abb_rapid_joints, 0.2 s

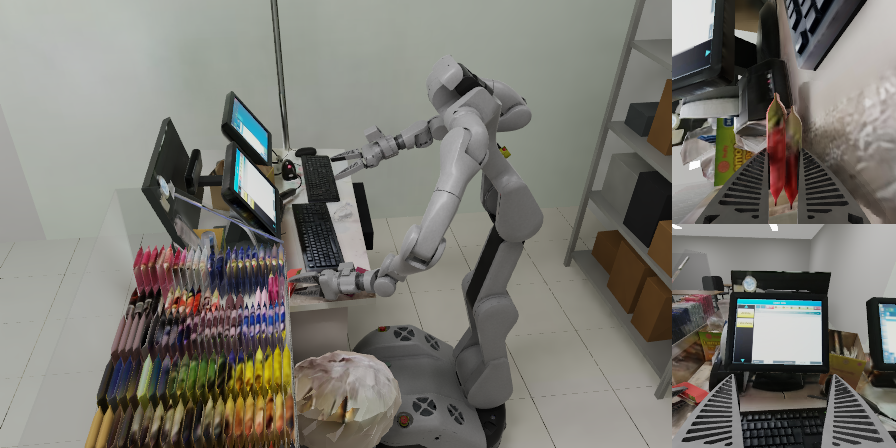R joints -128 3 9 -163 5 -16 6, 335 -263 296, 93 0 -37, 1 -100 3, 119. L joints 9 45 115 -97 5 40 48, 510 78 37, 88 -37 -30, -28 11 -95, 38. Camera 526 1632 1351, -8 -82 -56, -99 10 0
T_ROB_R: MoveAbsJ [-128.5,2.7,9.3,-163.2,5.0,-16.5,5.8], vmax, fine, tool0;
T_ROB_R: g_MoveTo 118.8;
T_ROB_L: MoveAbsJ [9.0,44.6,115.0,-96.9,4.7,40.3,48.0], vmax, fine, tool0;
T_ROB_L: g_MoveTo 38.4;

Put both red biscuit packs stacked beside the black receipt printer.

T_ROB_L: MoveAbsJ [8.9,44.8,115.1,-97.3,4.8,40.5,47.8], vmax, fine, tool0;
T_ROB_L: g_MoveTo 37.9;
